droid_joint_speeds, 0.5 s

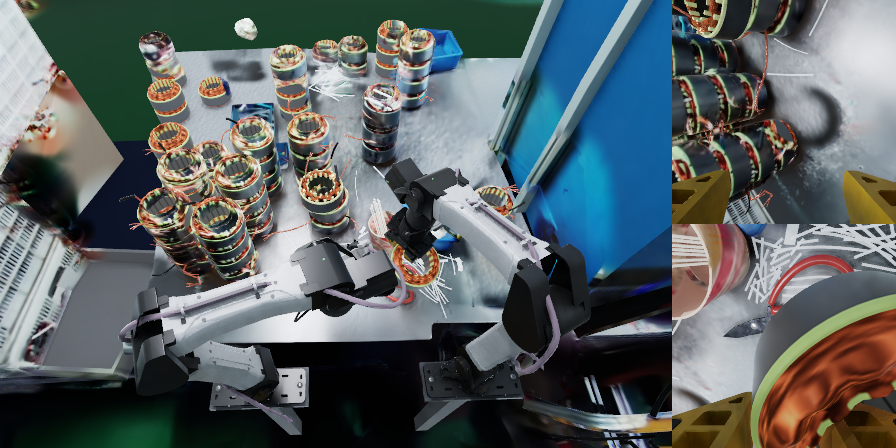R joints 26 85 72 -68 -3 75, 254 -97 159, 11 11 -99, -75 -64 -16, 28. L joints -70 70 66 -81 -44 -6, 177 90 230, 68 19 -71, -61 -40 -69, 58. Camera -183 48 898, 57 0 -82, -3 -100 -3

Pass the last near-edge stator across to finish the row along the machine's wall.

[-0.39, -0.10, -0.25, -0.04, 0.06, -0.90, 1.00, 0.01, -0.06, 0.05, -0.01, -0.13, 0.01, 0.38]
